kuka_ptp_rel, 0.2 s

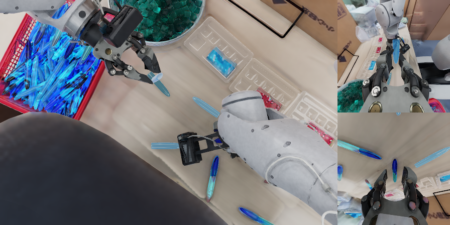R joints 9 -80 -45 -86 -49 -40 27, 360 -63 29, -1 0 -100, 67 75 -1, 42. L joints -4 -25 34 -98 50 -38 40, 334 133 243, 0 -97 -25, -100 -1 1, 13. Camera 193 -13 972, 14 10 -98, 60 -80 0

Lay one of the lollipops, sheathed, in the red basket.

R: PTP_REL {A1 -0.54, A2 -0.39, A3 -0.51, A4 0.78, A5 -0.44, A6 0.50, A7 -0.59}
R: GRIP(42.4)
L: GRIP(0.0)
